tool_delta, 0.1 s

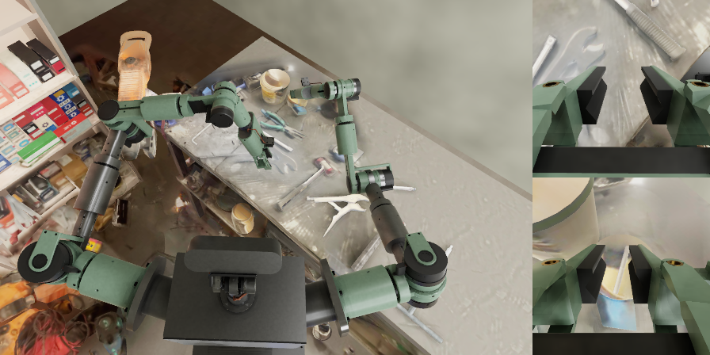R 159 998 961, -18 73 67, 96 -1 26, 21. L 27 925 584, 35 94 -2, -6 0 -100, 31. Camera 1072, 2 87 49, 100 -2 0

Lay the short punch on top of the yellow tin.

R499500458499502501501 L500500500500500500502
